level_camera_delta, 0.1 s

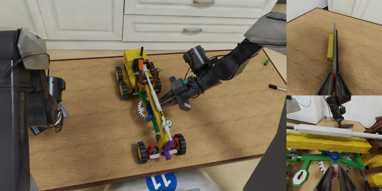R 132 617 408, -70 71 -11, -28 -13 95, 13. L -228 680 360, -30 87 40, 77 -3 64, 6. Camera 992, 10 81 57, 99 -12 0

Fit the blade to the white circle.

R500500500500500500487 L499500502500500500494
